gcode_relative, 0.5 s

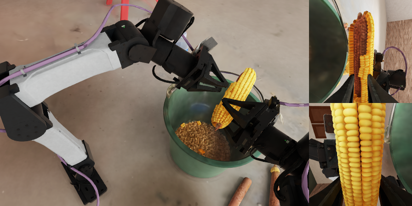R 326 107 367, -3 100 -4, 2 -4 -100, 46. L 358 155 386, 51 -76 -41, 11 -41 90, 19. Camera 35 6 725, 40 48 -79, 77 -63 1

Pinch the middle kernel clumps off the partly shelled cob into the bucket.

T1 G91 G1 X0.0 Y0.0 Z0.0 A0.0 B0.0 C0.0 S0.0
T2 G91 G1 X0.1 Y-0.6 Z0.3 A0.0 B0.0 C0.0 S20.3
